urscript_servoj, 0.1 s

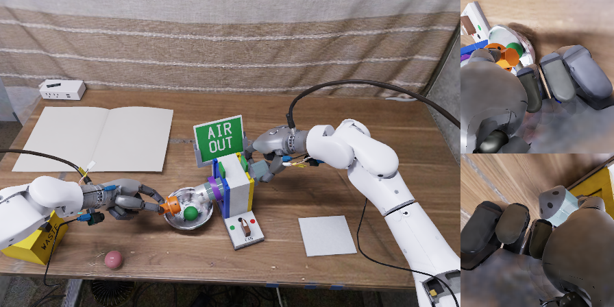R joints -31 -34 -22 -95 -43 23 48, 582 -94 126, -9 24 -97, -94 -33 0, 46, tips -17 -139 238, -16 -193 238, 4 -138 136, 28 -137 128, 36 -151 114. L joints 38 66 40 -108 -31 24 -23, 488 157 92, -32 -79 -51, 72 15 -68, 22, tips -53 152 220, -51 183 221, -24 140 124, -1 144 121, 16 150 113. Camera 27 -1 824, 66 -2 -75, -1 -100 1
servoj([-0.5428, -0.5917, -0.3857, -1.6549, -0.7565, 0.3997, 0.8348]) # right
rq_move(131) # right
set_thumb([-0.017, -0.139, 0.238]) # right
set_index([-0.016, -0.193, 0.238]) # right
set_middle([0.004, -0.138, 0.136]) # right
set_ring([0.028, -0.137, 0.128]) # right
set_little([0.036, -0.151, 0.114]) # right
servoj([0.6568, 1.1466, 0.6900, -1.8804, -0.5337, 0.4177, -0.3951]) # left
rq_move(195) # left
set_thumb([-0.053, 0.152, 0.220]) # left
set_index([-0.051, 0.183, 0.221]) # left
set_middle([-0.024, 0.140, 0.124]) # left
set_ring([-0.001, 0.144, 0.121]) # left
set_little([0.016, 0.150, 0.113]) # left

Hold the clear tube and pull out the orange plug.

rq_move(255) # right
set_index([-0.015, -0.193, 0.238]) # right
servoj([0.7251, 1.2472, 0.6629, -2.1475, -0.4941, 0.5499, -0.2153]) # left
rq_move(255) # left
set_index([-0.051, 0.182, 0.221]) # left
